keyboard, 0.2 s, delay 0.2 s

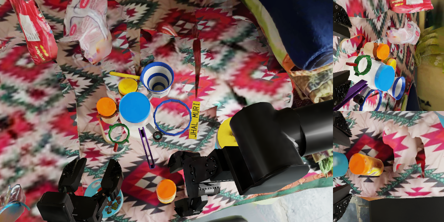R 17 756 83, -40 92 -6, 14 0 -99, 68. L -160 699 137, 11 46 88, 99 -11 -7, 59. Camera 865, 0 94 35, 100 0 0

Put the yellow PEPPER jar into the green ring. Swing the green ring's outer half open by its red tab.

L> d5 f3 s1 i2 e2 j2
